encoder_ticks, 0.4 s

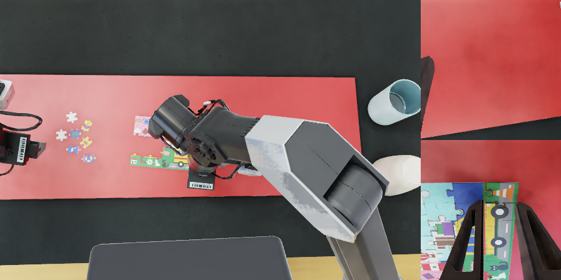R joints 47 129 -80 34 -9 144, 264 -58 26, 1 0 -100, -99 14 -1, 23. L joints -10 101 -44 7 1 2, 308 272 82, 27 -6 -96, -21 -98 1, 95. Camera 150 -3 852, 19 -9 -98, -4 -100 8
2585,3515,1136,2430,1941,3691,23,1930,3195,1547,2125,2059,2069,95

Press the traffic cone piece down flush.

2578,3511,1171,2409,1941,3683,2,1930,3195,1547,2125,2059,2069,95
